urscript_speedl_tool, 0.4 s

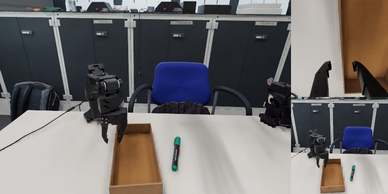R -88 314 413, 2 100 -4, 100 -2 3, 26. Camera 387, 1 41 91, 100 -1 0

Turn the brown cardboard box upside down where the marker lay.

speedl(in_tool([0.001, 0.000, 0.002, 0.00, 0.00, 0.01]), a=5)
rq_move(194)
